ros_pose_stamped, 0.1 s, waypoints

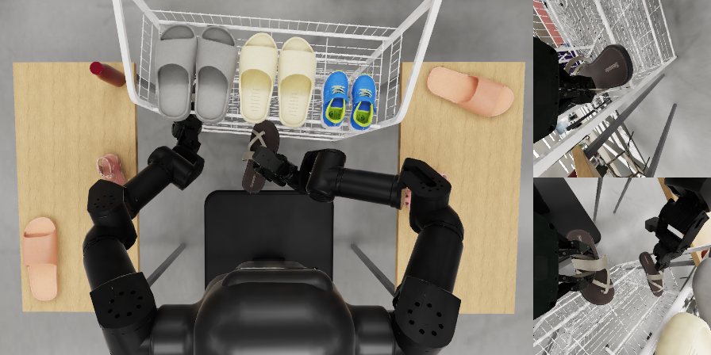R 287 40 -124, 23 46 -86, 82 -57 -8, 24. L 482 301 -181, 70 20 -68, 17 88 44, 2. Camera 301 7 1109, -6 1 -100, 1 -100 -1
right_pose: {position: {x: 0.2873, y: 0.0396, z: -0.1236}, orientation: {x: -0.858, y: -0.438, z: -0.217, w: 0.159}}
right_gripper: {position: 0.0239}
left_pose: {position: {x: 0.4824, y: 0.3011, z: -0.1807}, orientation: {x: 0.168, y: 0.902, z: 0.179, w: 0.356}}
left_gripper: {position: 0.0022}

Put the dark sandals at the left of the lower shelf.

right_pose: {position: {x: 0.2931, y: 0.0597, z: -0.1256}, orientation: {x: -0.881, y: -0.395, z: -0.213, w: 0.149}}
right_gripper: {position: 0.0000}
left_pose: {position: {x: 0.4943, y: 0.3051, z: -0.1947}, orientation: {x: 0.167, y: 0.901, z: 0.179, w: 0.357}}
left_gripper: {position: 0.0000}
